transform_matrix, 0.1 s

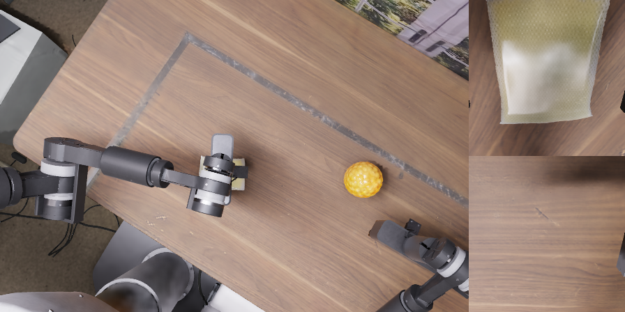R 483 -427 117, -1 0 -100, 2 -100 0, 80. L 417 -25 81, -1 0 -100, -87 -49 0, 80. Camera 380 -90 1384, 6 5 -100, 53 -85 -1
right matrix: 1.000 0.016 -0.013 0.483 0.016 -1.000 -0.001 -0.427 -0.013 0.000 -1.000 0.117; gripper: 0.080
left matrix: 0.487 -0.873 -0.006 0.417 -0.873 -0.487 0.002 -0.025 -0.005 0.005 -1.000 0.081; gripper: 0.080

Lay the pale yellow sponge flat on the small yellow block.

done
